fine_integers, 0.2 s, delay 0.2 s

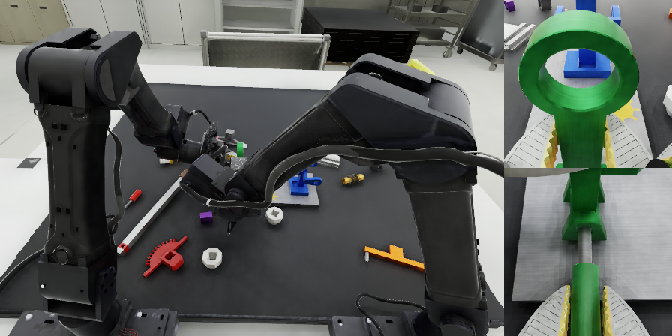R 292 61 37, 72 -1 -70, 0 -100 2, 16. L 359 65 91, 3 -97 -26, -100 -3 -2, 22. Camera -155 38 522, 76 -1 -65, 2 -100 4
29236,6145,3671,28753,105,12188,1601,35927,6535,9088,14145,-13968,11081,2195

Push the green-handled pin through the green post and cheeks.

29457,6043,3676,28724,92,12206,2840,35927,6533,9089,14146,-13982,11078,2044
